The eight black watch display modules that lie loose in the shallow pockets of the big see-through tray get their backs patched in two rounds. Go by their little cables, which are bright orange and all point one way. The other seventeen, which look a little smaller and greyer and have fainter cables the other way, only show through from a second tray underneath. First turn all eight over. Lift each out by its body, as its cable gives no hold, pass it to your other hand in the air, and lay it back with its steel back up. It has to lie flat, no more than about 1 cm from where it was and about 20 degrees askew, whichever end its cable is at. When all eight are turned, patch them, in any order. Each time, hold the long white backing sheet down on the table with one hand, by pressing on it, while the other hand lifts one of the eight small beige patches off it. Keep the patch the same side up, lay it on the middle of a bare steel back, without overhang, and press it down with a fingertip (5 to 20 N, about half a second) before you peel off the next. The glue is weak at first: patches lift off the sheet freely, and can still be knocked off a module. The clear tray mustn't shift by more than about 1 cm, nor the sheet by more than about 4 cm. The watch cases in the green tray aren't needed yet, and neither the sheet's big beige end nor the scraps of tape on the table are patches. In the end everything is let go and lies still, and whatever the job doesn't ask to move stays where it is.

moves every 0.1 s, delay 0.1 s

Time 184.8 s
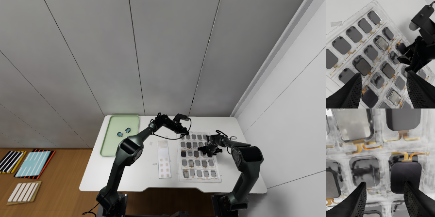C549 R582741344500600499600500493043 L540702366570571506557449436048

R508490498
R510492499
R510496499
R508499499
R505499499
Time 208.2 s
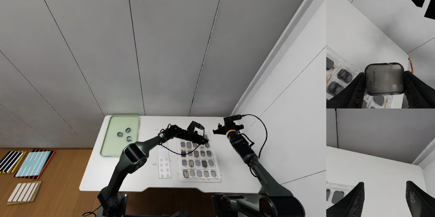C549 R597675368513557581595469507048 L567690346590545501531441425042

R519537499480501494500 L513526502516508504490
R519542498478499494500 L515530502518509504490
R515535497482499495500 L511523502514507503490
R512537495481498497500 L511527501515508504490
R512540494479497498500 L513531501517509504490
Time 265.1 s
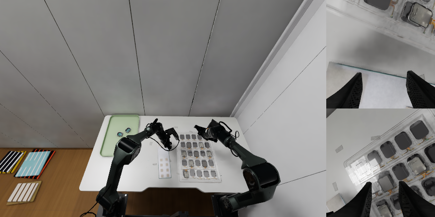C549 R565702364489590543583532454031 L512730357539592492537477410047

R466517476491489500500 L482496501490486501500
R465518475491489499500 L483496501489486501500
R476514482493493499500 L488496499492490501500
R477514482493494499500 L489496500492490501500
R474514479492493499500 L489497502492489501500
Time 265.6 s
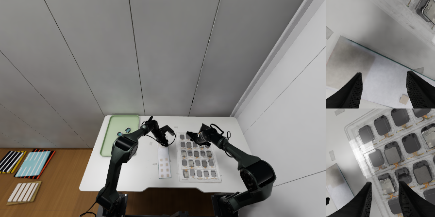C549 R552707355483593532589528464031 L505729358539591488553468421047

R469516475491492498500 L487497502490487501500
R477513481493495499500 L490499500492490500500
R477512481493495499500 L490501500492489501500
R474512478493495498500 L490501501491489501500
R470513474492494497500 L488502501489487501500
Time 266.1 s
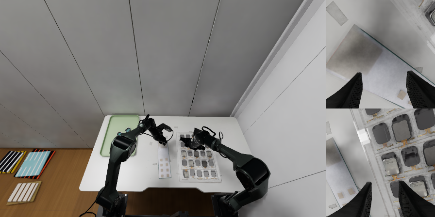C549 R542713346483596521593523471031 L501729360540591487564462433047

R477509481495496498500 L491501500491490501500
R478509481495496498500 L491501500491490501500
R475511478495495497500 L492501500491489501500
R472513473494494496500 L491501500490487501500
R479510480495496497500 L493501499492490501500
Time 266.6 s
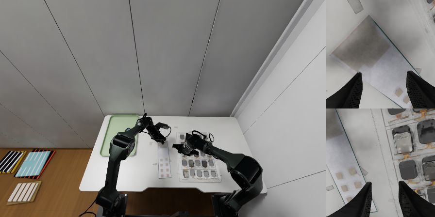C549 R531717336485598512596517478031 L497729362541590483574457448047

R480510480495496497500 L493501500491490501500
R477511477495495496500 L493502501491489501500
R474513472495494495500 L493502501489487501500
R480510479496496496500 L494502500491490501500
R481511480497497496500 L496502499491490501500
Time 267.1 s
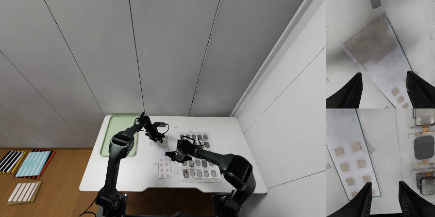C549 R521721325490599505598511486031 L494730363542589480581453465047

R478513478497496495500 L497503499491489501500
R474516474497495495500 L497504500489487501500
R481512480498496496500 L497503500491490501500
R480513483498497496500 L500504500491490501500
R478514484499498496500 L503505499491490501500
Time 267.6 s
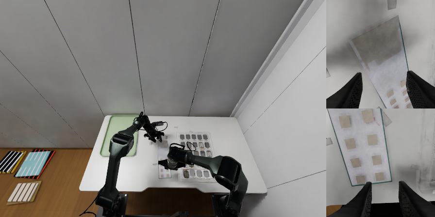C549 R513726316494600500600506493031 L493732364544587478586452481047

R477516485499498496500 L505505499491490502500
R480515485499498496500 L504505498491491502500
R488509492500499497500 L503503498494494501500
R492510496 L507504496495496500500
R493512499 L511504496496497500500
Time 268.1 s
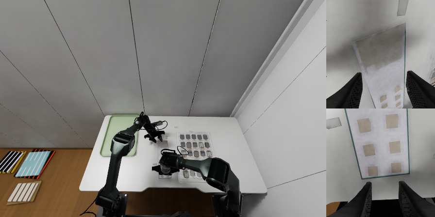C549 R504731309498600498600502496031 L494734365545586476588453497047

R493513500 L513505496496497500500
R492512501 L514505495496497500500
R492510501 L513504495497498500500
R491509502 L512504496497498500500
R491508502501500500500 L512503497
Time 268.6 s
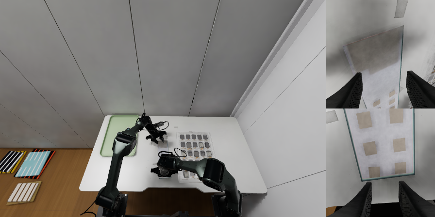C549 R503736308501600497600499496031 L497736364546585474588453502047

R491508502 L512503498498498501500
R493507502 L510503497
R495505503 L507502497
R497503503 L504501498
R497502504 L503500499
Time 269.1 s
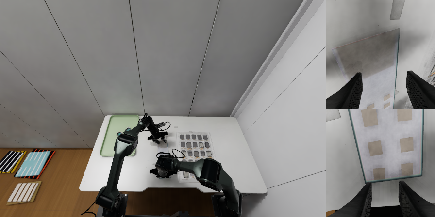C549 R501738307502600497600498496031 L500737364545585474589454504047

R497502504 L503500498
R497502503 L503500498
R497501503 L502500499
R498501502
hold
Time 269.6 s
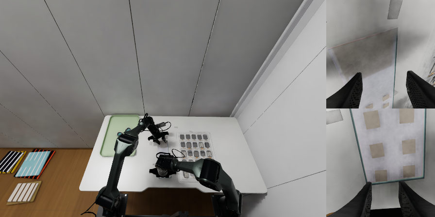C549 R501738308501600498600499496031 L501737364545585474589454504047

hold
hold
hold
R498508500500498500500 L500509500500500500460
R497514499500496500500 L500516500500500500460
R497513499500496500500 L500515500500500500469
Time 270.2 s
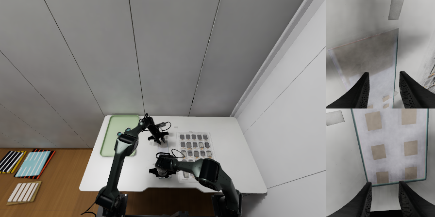C549 R500740308501600498600499496031 L501738364545585474589454505022

R498512499500496500500 L500515499500500499488
R499511499 L500513499
R500511499 L499513499
R501508499 L498510498
R502504499 L497509497499501501500
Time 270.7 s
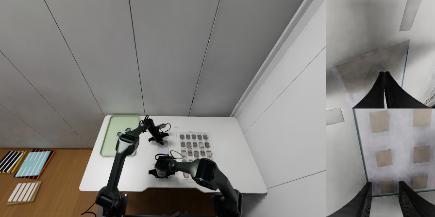C549 R499744308500600499600500498031 L501743364546585474589454506000

R502503498 L496511497
R503503498 L496510497
R503503498 L495513497
R503503498 L493515496499501502500
R503503498 L493515495499501503500
R502503498 L494515496499501502500
R502503498 L494515496
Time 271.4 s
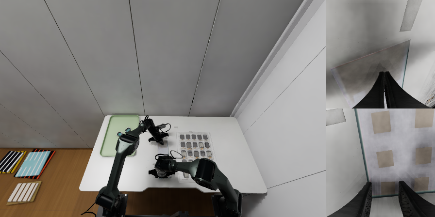C549 R499744309500600499600500499031 L501744364546585474588454505000

R502502498 L494515495498501502500
R502502499 L494515496499501502500
R502502499 L494515496
R502502499 L494514496
R502502499 L494513496
R502502499 L494513496498500502500
R502502499 L494513496498500503500
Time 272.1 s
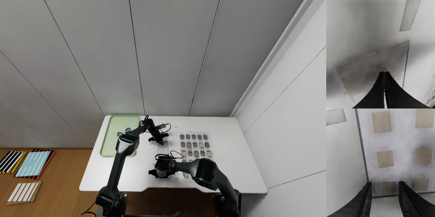C549 R499744309500600499600500500031 L501744364546585474588453504000

R502502499 L494513496498500502500
R501501499 L495513496498500502500
R501502499 L494513496498500502500
R502502499 L494513496498500502500
R502501499 L495513496498500502500
R501501499 L494513496498500503500
R501502499499500499480 L494513496498500503500
R501501499499501499480 L494513496498500502500
R502501499499501499491 L495513496
R502501500 L495513496498500502500
R502501500 L494513496498500502500
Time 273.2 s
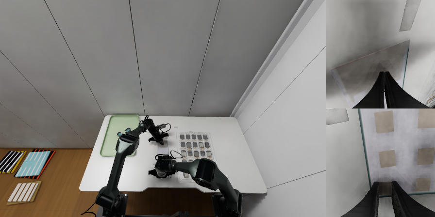C549 R499744308499600499600501501014 L501744364546585474588453504000

R502501500 L494513496498500503500
R502494499500501500507 L494513496498500503500
R501487499 L494513496498500502500
R509476502 L495513496498500502500
R517465506 L495513496498500503500
R524461510 L494513496498500502500
R527461515502501503500 L494513496498500502500
R531466516502501503500 L494513496498500503500
R534473513502500503500 L494513496498500503500
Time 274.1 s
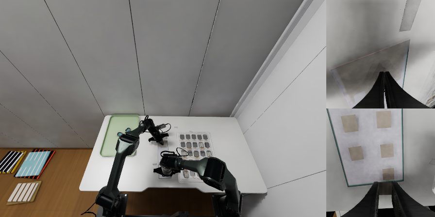C549 R509737309503600497600497499014 L501744364546585474588453504000

R536478512502500504500 L494513496498500502500
R537481511503499504500 L495513496
R523483511504499505500 L495513496498500502500
R521488510504499505500 L495513496498500502500
R524492508505499505500 L494513496498500502500
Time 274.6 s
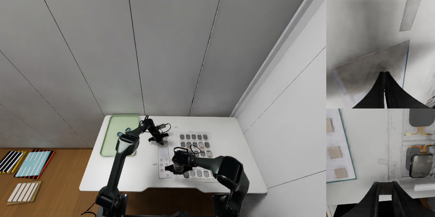C549 R526732310506600494600494499014 L501744364546585474588453504000

R527494508505500505500 L494513496498500503500
R523494508505500505500 L494513496498500503500
R513498509505499506500 L495513496498500502500
R506501509505499506500 L495513496
R501502509505499505500 L495513496498500502500
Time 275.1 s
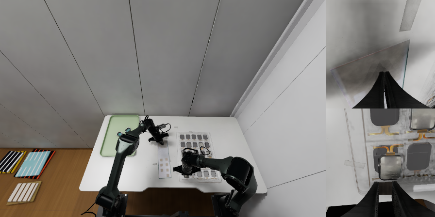C549 R539735309505600494600495498014 L501744364546585474588453504000

R499501509505499505500 L494513496498500503500
R498500509505499505500 L494513496498500503500
R498500509504499504500 L495513496498500502500
R498500509504499504500 L495512496
R498501509504499504500 L495512496498500502500
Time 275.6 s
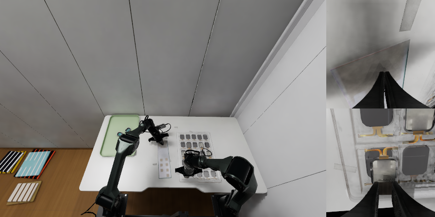C549 R541738309504600495600496498015 L501744364546585474588453504000

R498500509504499504500 L494513496498500502500
R496498509504499503500 L494513496498500503500
R494495509504499503500 L494513496498500503500
R494494509504500504500 L494513496498500502500
R493494509504500504500 L495513496498500502500
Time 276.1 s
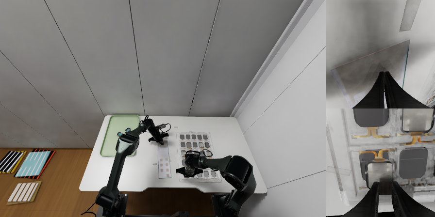C549 R542740309504600495600496498015 L501744364546585474588453504000

R493494509504500504500 L495512496498500502500
R494494508503500503500 L494513496498500502500
R495494506503500502500 L494513496498500502500
R496495505 L495513496498500503500
R497497503 L494513496498500503500
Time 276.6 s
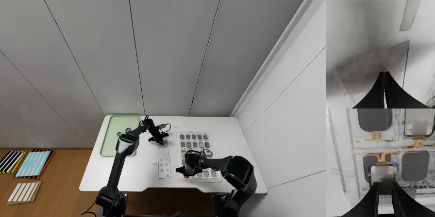C549 R541739310502600497600498499015 L501744364546585474588453504000

R498498502 L494513496498500502500
L495512496
L495513496498500502500
L494513496498500503500
L494513496498500503500
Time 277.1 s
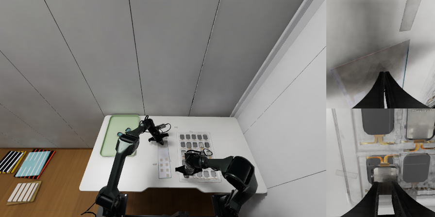C549 R541738311501600498600499499015 L501744364546585474588453504000

L494513496498500502500
R500503499 L495512496
R500506498500501500500 L495512496498500502500
R500509498 L494513496498500503500
R502511498 L494513496498500503500
R504513496 L494513496498500502500
R505512495 L495512496
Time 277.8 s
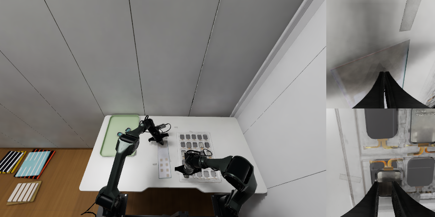C549 R540739312499600500600501497015 L501744364546585474588453504000

R505509495 L495512496498500502500
R504506496 L494513496498500503500
R504505496 L494513496498500503500
R505505495 L494513496498500502500
R504504496 L495513496498500502500
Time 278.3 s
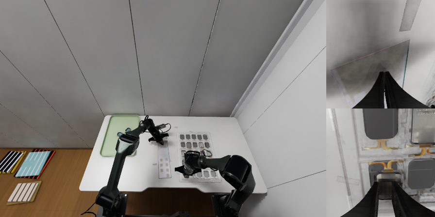C549 R540741311500600500600500497015 L501744364546585474588453504000

R503503497 L495513496498500502500
R501502499 L494513496498500503500
L494513496498500503500
L495513496498500502500
L495513496498500502500
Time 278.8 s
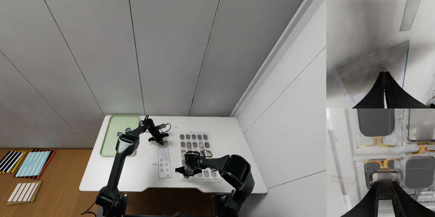C549 R541742311501600499600499497015 L501744364546585474588453504000

L495512496498500502500
L494513496498500503500
L494513496498500503500
R500500500500500500516 L494513496498500502500
R500500500500500500516 L495512496
R500500500499500500508 L495512496498500502500
L494513496498500503500
L494513496498500503500
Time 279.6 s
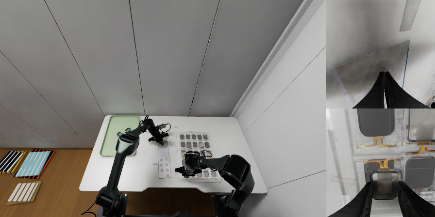C549 R541742311501600499600499497030 L501744364546585474588453504000

L494513496498500502500
R500495500 L495513496498500502500
R501491500 L495513496498500502500
R509492499500500496500 L494513496498500503500
R517494497500501492500 L494513496498500503500
R514499498501501493500 L494513496498500502500
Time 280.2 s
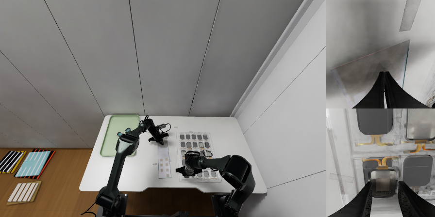C549 R542741310503600498600497498030 L501744364546585474588453504000

R509502499501501496500 L495512496
R506505498 L495513496498500502500
R504507497499500498500 L494513496498500503500
R504508497 L494512496498500503500
R503507498 L494513496498500502500
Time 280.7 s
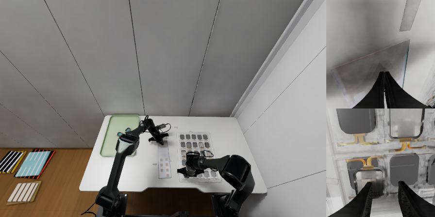C549 R545742310508600498600492497030 L501744364546585474588453504000

R503507498 L495513496498499502500
R503507498 L495513496498500502500
R502507498 L494513496498500503500
R502506498 L494513496498500503500
R503506498 L494513496498500502500
R503507498 L495512496498500502500
R501503499 L495513496498500502500
R500499500500500500500 L494513496498500503500
R501491500 L494513496498500503500
R501483500 L494513496498500502500
R491475502 L495512496498500502500
R481470504501499501500 L495513496498500502500
R468475504501499502500 L494513496498500503500
R461482503500499503500 L494513496498500503500
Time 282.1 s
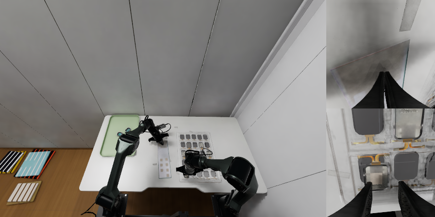C549 R542736311507600499600493499030 L501744364546585474588453504000

R464488501499499502500 L494513496498500502500
R464496498499499502500 L495512496498500502500
R462501496499499501500 L495513496498500502500
R462503496499499501500 L494513496498500503500
R462507494499499502500 L494513496498500503500
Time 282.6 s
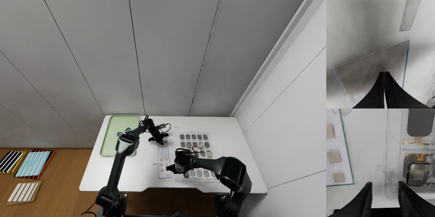C549 R525733312503600500600497503030 L501744364546585474588453504000

R465510493 L494513496498500502500
R469510492498500502500 L495512496498500502500
R479506495 L495513496498500502500
R485508496 L494513496498500503500
R488510497 L494513496498500503500
